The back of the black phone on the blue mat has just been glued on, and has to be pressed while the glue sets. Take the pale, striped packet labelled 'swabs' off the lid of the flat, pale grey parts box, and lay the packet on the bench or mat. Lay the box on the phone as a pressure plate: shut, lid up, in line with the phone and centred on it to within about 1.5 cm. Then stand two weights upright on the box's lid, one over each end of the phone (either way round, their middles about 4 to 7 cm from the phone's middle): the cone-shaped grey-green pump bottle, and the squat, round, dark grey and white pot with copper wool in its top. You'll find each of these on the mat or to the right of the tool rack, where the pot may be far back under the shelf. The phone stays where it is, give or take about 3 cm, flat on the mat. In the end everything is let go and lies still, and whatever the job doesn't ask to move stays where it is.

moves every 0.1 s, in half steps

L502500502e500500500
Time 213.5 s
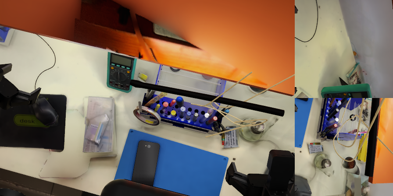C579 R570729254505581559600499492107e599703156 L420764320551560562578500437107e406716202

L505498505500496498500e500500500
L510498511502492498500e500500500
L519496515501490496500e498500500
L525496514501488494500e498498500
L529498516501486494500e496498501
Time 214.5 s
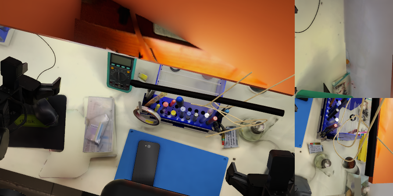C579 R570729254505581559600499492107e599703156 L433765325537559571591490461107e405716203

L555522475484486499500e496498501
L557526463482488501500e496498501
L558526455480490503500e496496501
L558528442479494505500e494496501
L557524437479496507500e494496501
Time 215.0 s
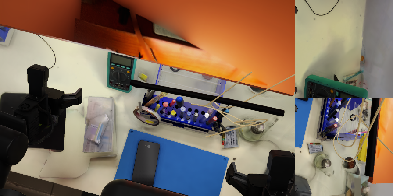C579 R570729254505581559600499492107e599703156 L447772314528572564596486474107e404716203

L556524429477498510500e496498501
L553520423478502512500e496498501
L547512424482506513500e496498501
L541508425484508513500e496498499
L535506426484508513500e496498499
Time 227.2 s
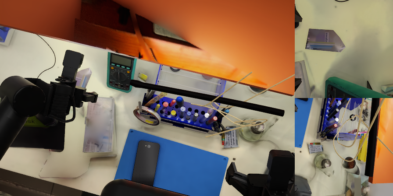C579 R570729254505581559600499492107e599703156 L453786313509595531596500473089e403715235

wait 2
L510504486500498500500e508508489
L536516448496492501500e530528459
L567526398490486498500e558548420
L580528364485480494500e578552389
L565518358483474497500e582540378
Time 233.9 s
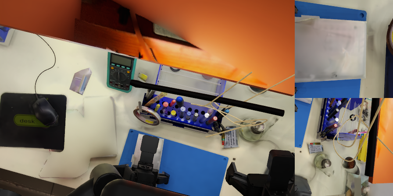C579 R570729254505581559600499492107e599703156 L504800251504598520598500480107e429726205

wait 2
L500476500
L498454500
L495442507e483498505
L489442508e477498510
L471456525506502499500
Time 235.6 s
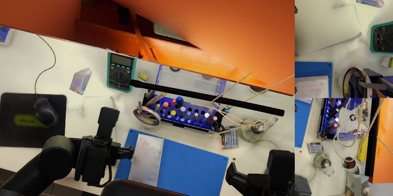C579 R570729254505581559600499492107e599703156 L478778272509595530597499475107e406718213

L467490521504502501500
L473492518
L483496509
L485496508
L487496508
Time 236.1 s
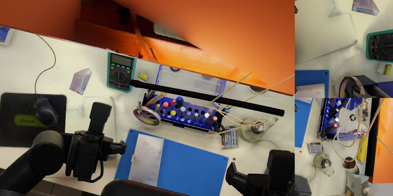C579 R570729254505581559600499492107e599703156 L473776275509595531597500474107e402716214

L483496511502500500500
L487496508
L485496508
L485496508502502500500
L489496508
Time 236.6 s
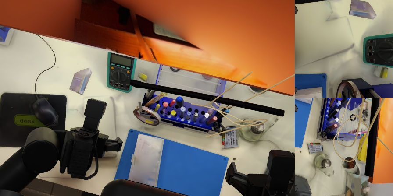C579 R570729254505581559600499492107e599703156 L470775277510594532596499474107e400714215

L490498504
L496498501
hold
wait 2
R500504502e500500500
R505516509498506502500e502498502
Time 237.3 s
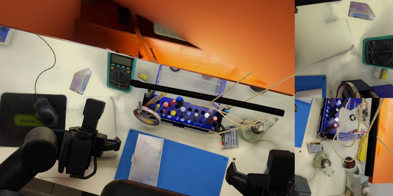C579 R570730255506581559600500491107e599703156 L470775277510594533596499473107e399714215

R511532521497510507500e504498501
R514546528497514509500e507496503
R521558533499516506500e509494503
R523570533501516506500e510492502
R525578533503514504500e510492502
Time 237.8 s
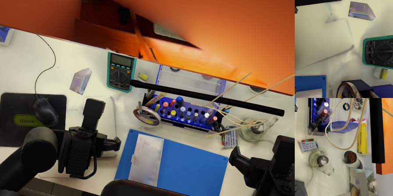C579 R576743264509580559597505477107e601702157 L470775277509594533596499473107e399714215

R527582528502512500500e510492502
R526580524506508497500e511492504
R523574521507502495500e510490502
R518568511507498493500e510490502
R513558508509494491500e508492501
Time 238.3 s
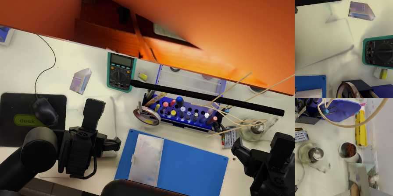C579 R583760270515575565597503474107e603700157 L470775277509594533596499473107e399714215

R507548503507492491500e506494501
R502538498503494495500e506494501
R502522498504496497500e504496499
R502508500e502498500
R500504498
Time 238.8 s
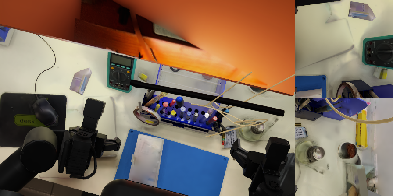C579 R583766271515572568597500478107e604699158 L470775277509594533596500473107e399714215

hold
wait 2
R505510505498500500487
R510518511498500500487
R513520516500500500489
R508518515
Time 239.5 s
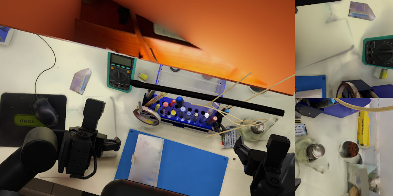C579 R585770272515572567598500478093e604701159 L470775277509594533596500473107e399714215

R508518515500500500480
R509520517500500500481
R509520517500500500486
R504514512
R504514512502500500490
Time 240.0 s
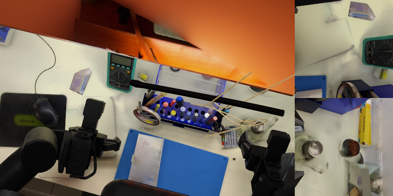C579 R587774275515572567598500478073e603704162 L470775277509594533596500473107e399714215

R504518516502500500490
R505522519500500502493
R502514516
R504512516
R503516518
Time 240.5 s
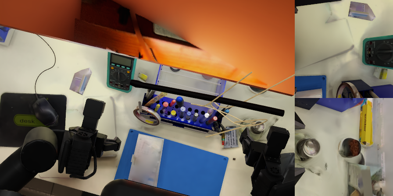C579 R589779279515572568598500479066e602706165 L470775277509594533596500473107e399714215

R503518520
R501516518
R500512516
R500512516
R500512514
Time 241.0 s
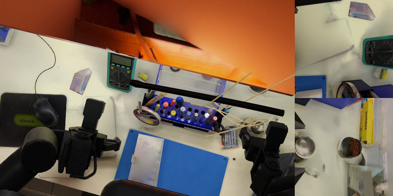C579 R590783282515572568598500479066e600709168 L470775277509594533596500473107e399714215

R500510514
R500508514
R502506512
R499502506500500500464
R499500504500500500464
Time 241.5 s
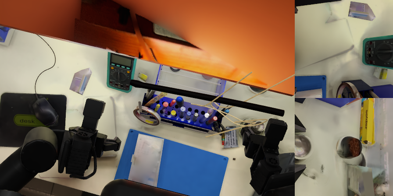C579 R590785284515572568598500479050e599710170 L470775277509594533596500473107e399714215

R498500502500500500475
R498500502500502500487
R498500502500502500487
R498500500500500500487
R498488500
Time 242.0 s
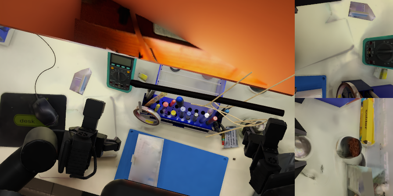C579 R590785284515572567598500478044e599711170 L470775277509594533596500473107e399714215

R498476500
R502478502
R505478503
R502476502
R503480504
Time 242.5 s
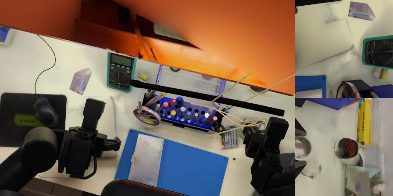C579 R589780284515573567598500479044e600709170 L470775277509594533596500473107e399714215

R502490502
hold
R502496502
R502496502
R502496502
R502496502
hold
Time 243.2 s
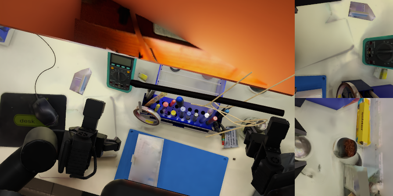C579 R590779284515572567598500478044e601708169 L470775277509594533596500473107e399714215

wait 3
R499494496502498500490e507492495
R499482482503494495490e524472486
R492472461503490493490e547446478
R479464441501484494490e563422476
R464462427497480494490e568408481
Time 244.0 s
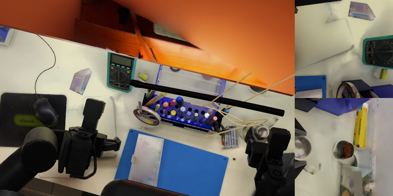C579 R588772277513569571599497486044e610697166 L470775277509594533596500473107e399714215

R455464420494480499490e564400492
R451470421492482501490e555406502
R459478430492486501490e542422508
R470490452494492503490e524450508
R488498478e511480504
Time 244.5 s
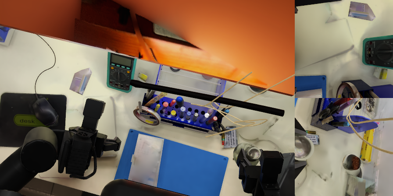C579 R579765262504572569600498497044e621679166 L470775277509594533596500473107e399714215

R497502492
hold
hold
hold
R492502499498496500490e500502502
R469504499498490502490e496510503
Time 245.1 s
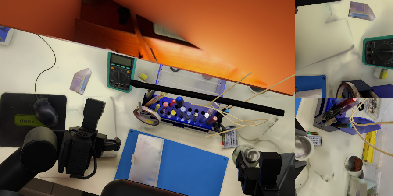C579 R577766261503573568600497499044e621679167 L470775277509594533596500473107e399714215

R436504502501482508490e493524507
R401506503502474510490e488538512
R375504501500466512490e485548521
R352498501502456514490e483554531
R340490497504450512490e482556543
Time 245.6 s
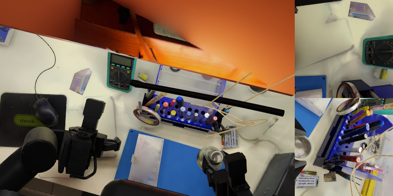C579 R548767260476573564596506529044e618689172 L470775277509594533596500473107e399714215

R334484487504446510490e480554556
R337478481507442509490e482550566
R350478471507440505490e483542573
R370484459506440499490e482534580
R394486458507444495490e484524579
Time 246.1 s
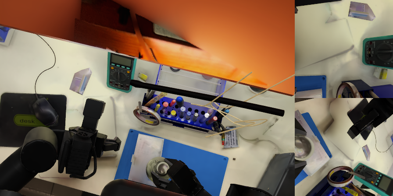C579 R512765251445570545569507572044e614699187 L470775277509594533596500473107e399714215

R419492458509450493490e487516575
R442496463507458491490e490508564
R465498471505468491490e492504550
R479498485505480495490e495500531
R491498495502492498490e498500514
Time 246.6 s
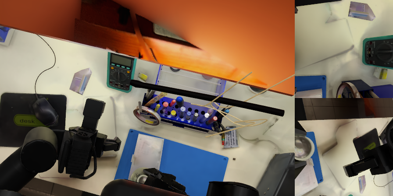C579 R501764243439572532546500589044e612701200 L470775277509594533596500473107e399714215

R495500497
R496498501
R496498501
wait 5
R500512500500498500490
R498524498500496500490
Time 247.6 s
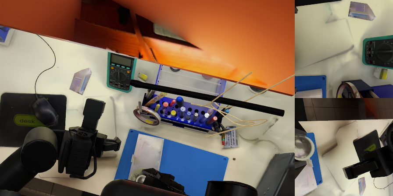C579 R501765243438572531545500589044e611702200 L470775277509594533596500473107e399714215

R498530498500496500490
R496528499
R498530498500498500490
R500530498
R499526496
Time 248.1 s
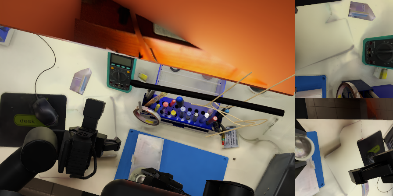C579 R500772243438572530543500590044e610703201 L470775277509594533596500473107e399714215

R499514496500498500523
R499504496500498500523
R501504496498500500518
R502504498498500500505
R502504498
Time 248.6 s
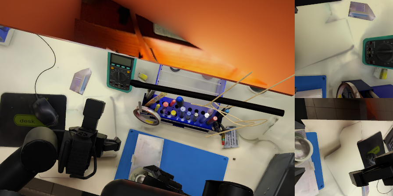C579 R500773243437572530542500591065e610703200 L470775277509594533596500473107e399714215

R504504497
R502504498
R507494495
R513482492
R517476493
R514482498
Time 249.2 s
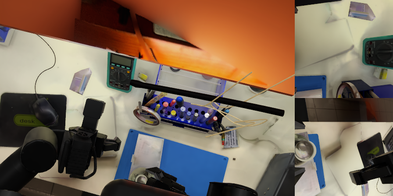C579 R502770242437572529542501591065e612701199 L470775277509594533596500473107e399714215

R516482498
R517478495
R519476495
R517476495
R516480496
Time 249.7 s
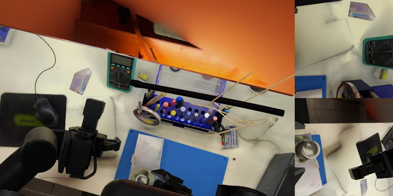C579 R506765240437572529542501591065e616697197 L470775277509594533596500473107e399714215

R518480499502502500500
R522480501500504498500
R525480502500506500500
R525480504
R527482502502504500500
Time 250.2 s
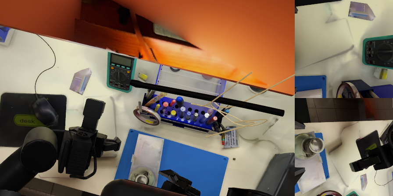C579 R511760240438572531545500589065e619691194 L470775277509594533596500473107e399714215

R516484501
R518486501500504498500
R523484505500506500500
R523484507500506500500
R514492502
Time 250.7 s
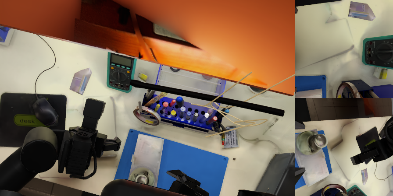C579 R515757240439572533548501588065e622687191 L470775277509594533596500473107e399714215

R504496501
hold
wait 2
R505500507500504500500e499500496
R516504526501518504500e500500486
R536510547497534509500e502498471
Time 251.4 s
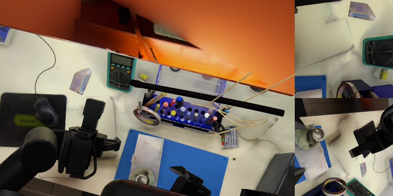C579 R518756245440570539556502583065e622686189 L470775277509594533596500473107e399714215

R567520565496548511500e502494459
R601526577495560509500e503488453
R636536578495570507500e502482449
R665538574498574502500e503478451
R689538558498574498500e503474457
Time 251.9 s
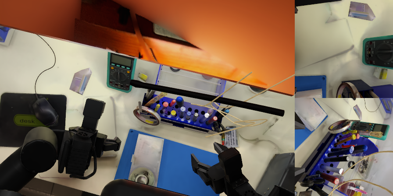C579 R549762265467567567592508538065e623682178 L470775277509594533596500473107e399714215

R693532541497570494500e505472465
R680526525499560492500e504474473
R641516510501544492500e503480481
R591510500499528494500e502486488
R536506496500510498500e501494494
